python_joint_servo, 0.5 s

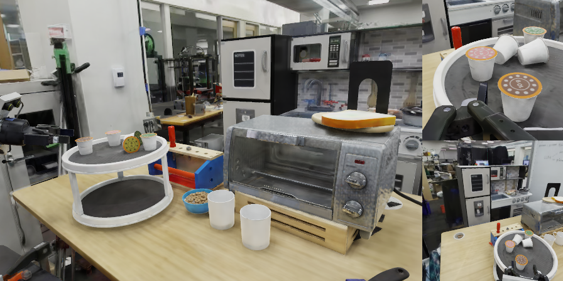R joints 52 38 17 -110 -75 83 -30, 424 360 236, 73 -65 -21, -66 -75 0, 78. Camera -31 -427 433, 81 52 -28, 53 -85 -5
arm.servo_j([0.903, 0.659, 0.295, -1.925, -1.315, 1.453, -0.524])
arm.gripper.move(0.078)

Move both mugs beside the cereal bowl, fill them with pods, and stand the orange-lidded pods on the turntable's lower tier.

arm.servo_j([0.875, 0.678, 0.252, -1.945, -1.363, 1.513, -0.506])
